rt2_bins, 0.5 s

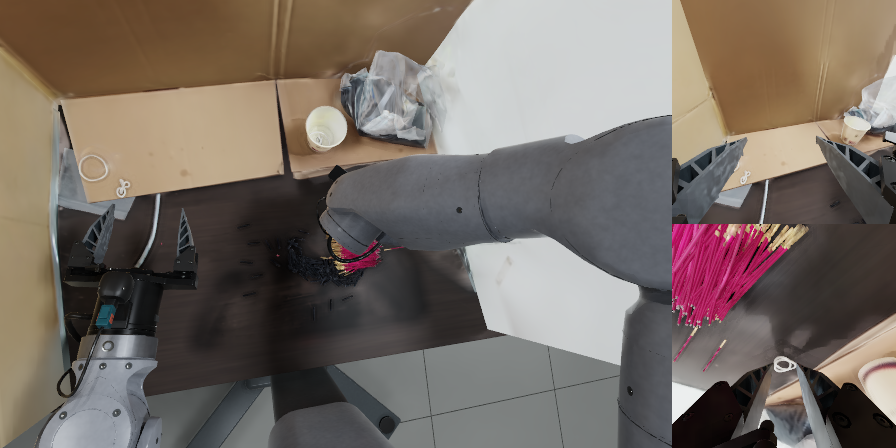R 399 -149 28, 30 -30 -91, 70 71 0, 26. L 351 202 196, 95 -13 -29, -14 -99 -1, 83. Camera 271 68 713, 9 -22 -97, -10 -97 21

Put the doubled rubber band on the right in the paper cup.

0 124 131 148 128 128 128 255 128 128 128 128 128 128 0
